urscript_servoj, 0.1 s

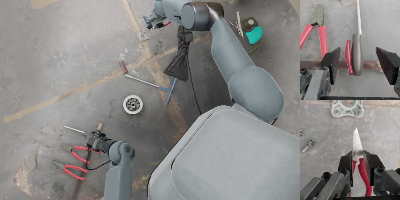R joints 6 61 -122 30 69 1 -31, 567 -471 59, 20 -4 -98, 92 -34 20, 17. L joints 61 -53 23 -96 -69 -3 -61, 402 237 92, 62 25 -74, 39 -92 1, 52. Camera 156 46 1332, 11 -13 -98, -76 -65 0
servoj([0.1026, 1.0572, -2.1258, 0.5291, 1.1979, 0.0233, -0.5457]) # right
rq_move(211) # right
servoj([1.0630, -0.9289, 0.4022, -1.6818, -1.1968, -0.0474, -1.0689]) # left
rq_move(123) # left

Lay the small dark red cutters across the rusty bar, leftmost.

servoj([0.1352, 1.0444, -2.1340, 0.5733, 1.1899, 0.0113, -0.5358]) # right
rq_move(255) # right
servoj([1.0655, -0.9217, 0.3986, -1.6917, -1.2053, -0.0396, -1.0774]) # left
rq_move(121) # left
